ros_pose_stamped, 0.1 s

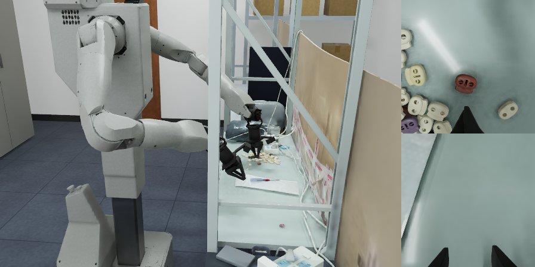R 569 -252 104, 64 0 -77, 0 -100 0, 32. L 643 103 42, 14 -10 -99, -57 -82 0, 0. Base. Camera 538 -1619 782, -9 93 -34, 99 10 0
right_pose: {position: {x: 0.5691, y: -0.2517, z: 0.1039}, orientation: {x: -0.940, y: -0.001, z: -0.340, w: 0.001}}
right_gripper: {position: 0.0322}
left_pose: {position: {x: 0.6428, y: 0.1030, z: 0.0415}, orientation: {x: 0.950, y: -0.300, z: 0.082, w: 0.026}}
left_gripper: {position: 0.0000}
base: {forward: 0.0000, left: 0.0000, turn_left: 0.000}

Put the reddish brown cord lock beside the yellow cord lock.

right_pose: {position: {x: 0.5692, y: -0.2519, z: 0.1038}, orientation: {x: -0.940, y: -0.001, z: -0.340, w: 0.001}}
right_gripper: {position: 0.0329}
left_pose: {position: {x: 0.6454, y: 0.1044, z: 0.0375}, orientation: {x: 0.951, y: -0.299, z: 0.078, w: 0.026}}
left_gripper: {position: 0.0300}
